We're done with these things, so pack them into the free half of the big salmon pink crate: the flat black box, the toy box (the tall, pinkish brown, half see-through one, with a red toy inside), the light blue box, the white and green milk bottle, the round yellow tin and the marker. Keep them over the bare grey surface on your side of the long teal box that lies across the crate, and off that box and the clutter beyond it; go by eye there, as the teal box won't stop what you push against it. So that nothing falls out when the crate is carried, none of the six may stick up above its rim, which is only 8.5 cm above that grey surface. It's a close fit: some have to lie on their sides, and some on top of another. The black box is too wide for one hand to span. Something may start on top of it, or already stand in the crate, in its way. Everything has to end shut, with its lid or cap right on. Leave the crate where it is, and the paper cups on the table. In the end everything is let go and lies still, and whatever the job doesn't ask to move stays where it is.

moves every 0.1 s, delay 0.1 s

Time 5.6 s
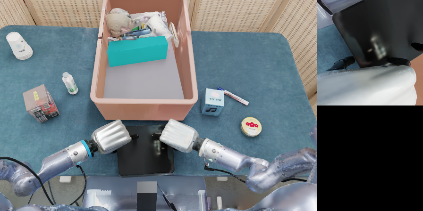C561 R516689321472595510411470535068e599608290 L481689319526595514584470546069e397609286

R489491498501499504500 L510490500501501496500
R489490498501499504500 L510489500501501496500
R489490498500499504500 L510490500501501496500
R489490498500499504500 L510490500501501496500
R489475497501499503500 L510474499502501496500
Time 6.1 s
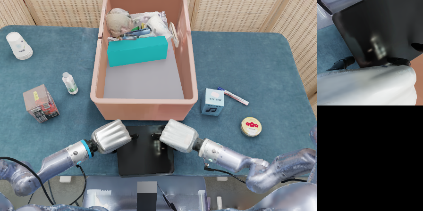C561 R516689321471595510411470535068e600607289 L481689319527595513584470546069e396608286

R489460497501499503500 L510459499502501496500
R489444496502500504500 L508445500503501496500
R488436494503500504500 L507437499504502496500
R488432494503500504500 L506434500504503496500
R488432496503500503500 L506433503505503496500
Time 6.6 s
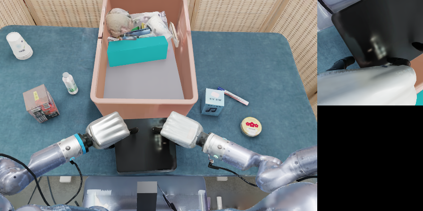C561 R516671320473595514412470535068e605594289 L481670318528595516584468544069e392595286

R487436505503500503500 L506437512505503496500
R486440513503500503500 L505440519505503496500
R486453521503499503500 L506453527504503497500
R486465525502498503500 L507465529503503498500
R486476529502498503500 L508475532503503498500
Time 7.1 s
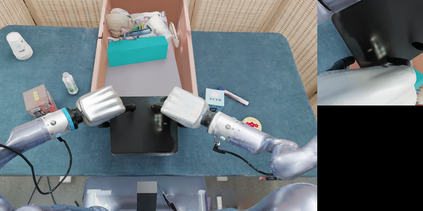C561 R514647327473595517413469538068e606575289 L479648327529594518584466541069e391573287

R487480532502498503500 L509478533503503497500
R487484532502497503500 L510482532502503497500
R487486533502497502500 L511483532502504497500
R487488533502498502500 L512486532502504497500
R487489533502498502500 L512487532502503497500
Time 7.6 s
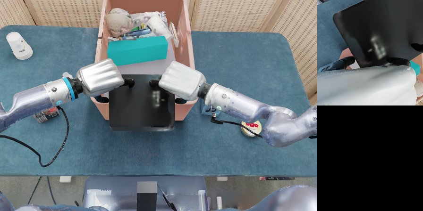C561 R513643344473595516413468538068e601569295 L478644344529594517585466541069e397566292

R487491533501498503500 L513489531501503496500
R486491533501497503500 L513489531501503496500
R485493533501497503500 L513491530501504497500
R485494532501497503500 L514492530501504497500
R485496531500498503500 L514494529501504497500
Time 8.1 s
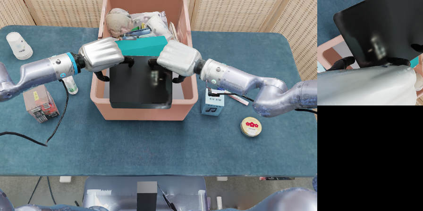C561 R511644362472595515413468538068e594570301 L476644362529595516585467542069e403568299

R485496531500498503500 L514495528500504496500
R484505526500498504500 L513503523499504496500
R484513521500497504500 L513511518499504497500
R485522509499497504500 L514520507499504497500
R486525502500498503500 L515524499500504496500
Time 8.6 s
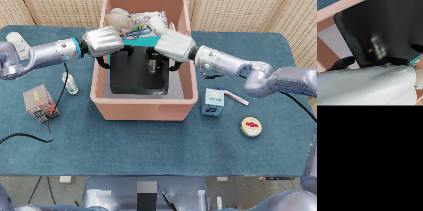C561 R510650376471595512414469540068e585578308 L475651377527595514585469542069e411577306

R487526496500498504500 L515526493499503495500
R488522495500498504500 L515522492499503495500
R488513495500498504500 L515513493500503495500
R488509496500498504500 L515509494500503495500
R488507496500498504500 L514507494500503495500
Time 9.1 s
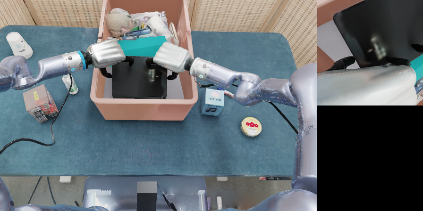C561 R510665377472595512413470540068e581590309 L475665378527595513586470542069e414589308

R488506495500498504500 L514506494499503496500
R488503495500498505500 L514503494499502496500
R488499495500498505500 L514499494500502495500
R488498495500498504500 L514498495500502495500
R487498495500498504500 L513498496500502495500
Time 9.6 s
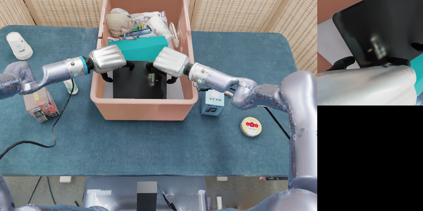C561 R510670377472595512414470540068e579595309 L475670377527595513586470542069e416595308

R488498495500498504500 L513497495500503496500
R489498495500497504500 L512497495500503496500
R490498495500498503500 L511497495500502496500
R490497496500498503500 L512496495500502496500
R490495495500498503500 L511495495500502496500
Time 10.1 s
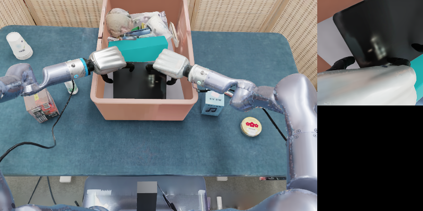C561 R510672377472595512413470540068e578597309 L475672377527595513586470541069e417597308

R489495495500498503500 L511495495499502497500
R489495495500498503500 L511495495499502497500
R489495495500498504500 L511495495499502497500
R489495495500499504500 L511495495500502497500
R490495495499499503500 L511495495500502497500
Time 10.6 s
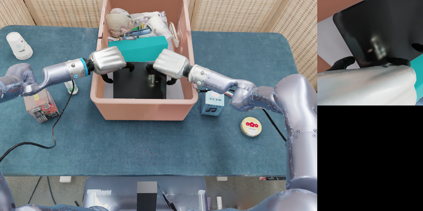C561 R510672377472595513413469540068e578598309 L475672377527595513586470541069e417598308

R489495495499498503500 L511495495499502497500
R489495495499498503500 L511495495499502496500
R489494494500497503500 L511494494500501496500
R489493493500497503500 L511494493500501497500
R492496495500497502500 L508496494499500498500
